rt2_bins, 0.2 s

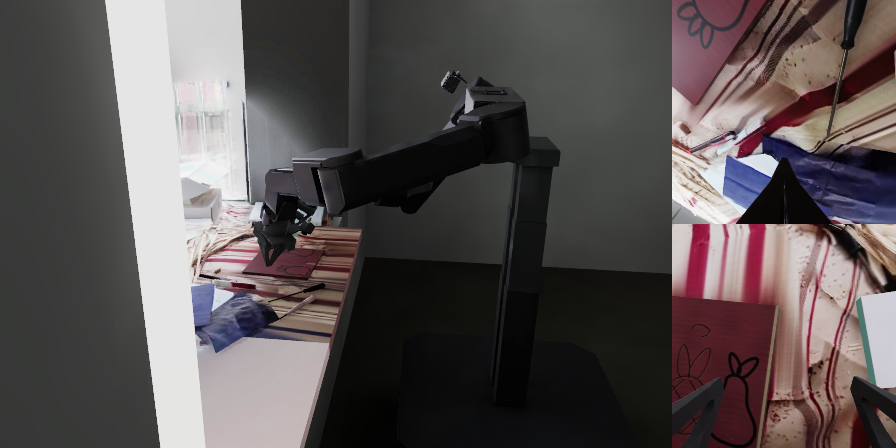R 533 -145 60, 50 14 -86, 7 -99 -12, 99. L 517 183 92, 23 -12 -97, -64 73 -24, 0. Camera 158 1499 686, 14 -93 -34, -99 -15 0

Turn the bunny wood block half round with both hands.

0 124 138 128 131 130 126 0 131 112 121 125 123 98 255
